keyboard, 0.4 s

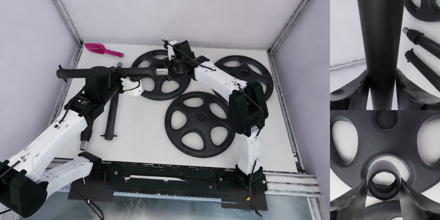R 29 710 562, -41 70 58, 86 8 51, 46. L -197 584 467, 26 42 87, 5 90 -44, 37. Camera 825, 0 89 46, 100 0 0

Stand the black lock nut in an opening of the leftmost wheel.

R> a2 f6 w4 q1 l3 x45 L> x37
